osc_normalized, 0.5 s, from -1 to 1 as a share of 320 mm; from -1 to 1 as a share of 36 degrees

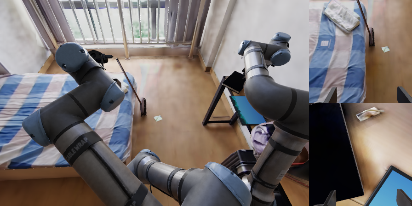R 592 -597 91, -1 5 -100, -88 -47 -2, 88. L 368 268 284, 49 1 -87, 1 -100 0, 88. Camera -117 76 769, 63 -4 -77, -5 -100 1

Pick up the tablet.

[0.148, 0.056, 0.064, -0.038, 0.012, -0.599, -1.00, 0.000, 0.000, 0.000, 0.000, 0.000, 0.000, -1.00]
